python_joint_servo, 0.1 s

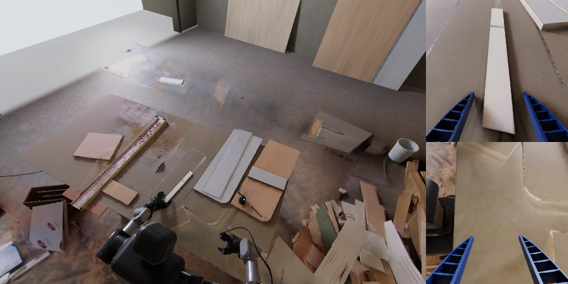R joints -31 -75 40 -92 64 -59 8, 350 -230 117, 6 64 -77, 100 -9 1, 72. L joints -8 27 1 -74 -122 -22 -51, 503 341 5, 84 -13 -53, -15 -99 0, 76. Camera -96 -379 1641, 61 30 -74, 44 -90 0
right.servo_j([-0.536, -1.308, 0.694, -1.602, 1.122, -1.022, 0.139])
right.gripper.move(0.072)
left.servo_j([-0.133, 0.475, 0.026, -1.300, -2.127, -0.385, -0.896])
left.gripper.move(0.076)

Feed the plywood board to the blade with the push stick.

right.gripper.move(0.071)
left.gripper.move(0.036)
